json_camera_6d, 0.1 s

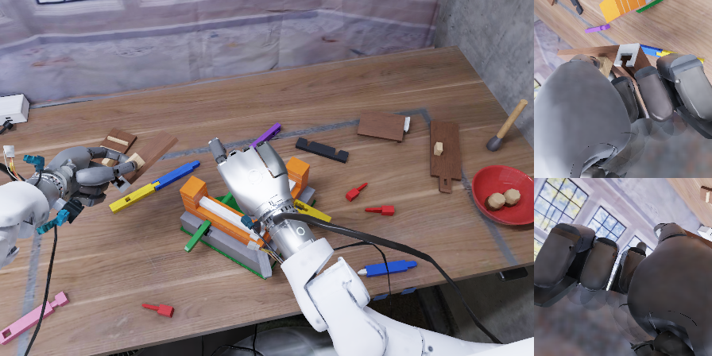R -72 -29 726, -29 -30 91, 20 91 36, 19, tips -29 -143 246, -29 -172 248, -8 -135 151, 11 -139 143, 32 -146 135. L -249 -28 776, 77 -5 63, -63 -18 76, 12, tips -19 156 236, -19 176 237, 0 141 147, 18 144 139, 35 150 128. Camera 883, 0 -56 -83
{"right": {"position": [-0.072, -0.029, 0.726], "rotation": [0.937, -0.283, 0.204, 0.198, 0.912, 0.359], "gripper": 0.019, "thumb": [-0.029, -0.143, 0.246], "index": [-0.029, -0.172, 0.248], "middle": [-0.008, -0.135, 0.151], "ring": [0.011, -0.139, 0.143], "little": [0.032, -0.146, 0.135]}, "left": {"position": [-0.249, -0.028, 0.776], "rotation": [-0.078, 0.983, 0.167, -0.629, -0.179, 0.756], "gripper": 0.012, "thumb": [-0.019, 0.156, 0.236], "index": [-0.019, 0.176, 0.237], "middle": [0.000, 0.141, 0.147], "ring": [0.018, 0.144, 0.139], "little": [0.035, 0.150, 0.128]}}

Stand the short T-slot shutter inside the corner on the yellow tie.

{"right": {"position": [-0.084, -0.036, 0.722], "rotation": [0.926, -0.338, 0.167, 0.251, 0.882, 0.398], "gripper": 0.021, "thumb": [-0.029, -0.143, 0.246], "index": [-0.029, -0.172, 0.248], "middle": [-0.008, -0.135, 0.151], "ring": [0.011, -0.139, 0.143], "little": [0.032, -0.146, 0.135]}, "left": {"position": [-0.230, -0.049, 0.770], "rotation": [-0.112, 0.979, 0.173, -0.589, -0.205, 0.781], "gripper": 0.000, "thumb": [-0.019, 0.156, 0.236], "index": [-0.019, 0.177, 0.238], "middle": [0.000, 0.141, 0.147], "ring": [0.018, 0.145, 0.138], "little": [0.035, 0.150, 0.128]}}
